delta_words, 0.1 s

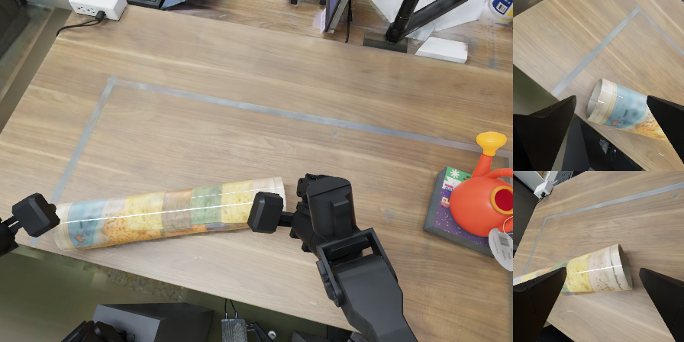R 45 602 173, -36 70 62, 89 46 0, 85. L -421 604 138, 0 83 56, 87 -28 41, 86. Camera 765, -1 93 36, 100 1 0

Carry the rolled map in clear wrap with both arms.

R down 1 away 1 tipaway 0 open 1 L right 0
